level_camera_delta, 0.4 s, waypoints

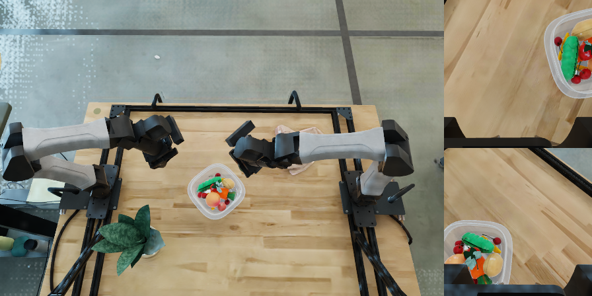R 70 886 345, -43 81 39, 71 3 71, 41. L -223 907 373, 35 93 14, 43 -3 -90, 45. Camera 1035, -1 91 42, 100 1 0

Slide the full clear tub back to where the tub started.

R591506577498467490533 L634522479494471500483
